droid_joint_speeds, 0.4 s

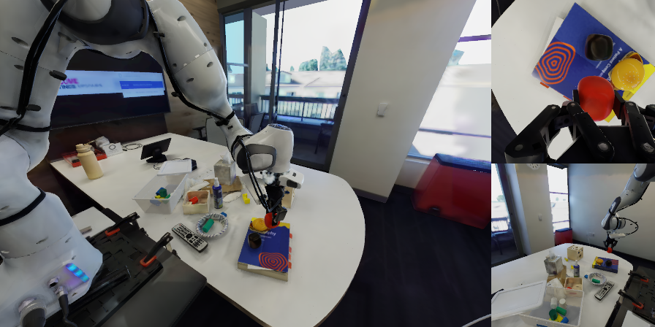R joints -33 33 -7 -116 7 149 -5, 456 -378 186, -1 1 -100, 66 75 1, 45. Camera -7 -537 643, 78 45 -43, 50 -87 -1

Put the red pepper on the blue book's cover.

[-0.04, 0.37, 0.06, 0.16, 0.04, 0.22, -0.03, 0.94]
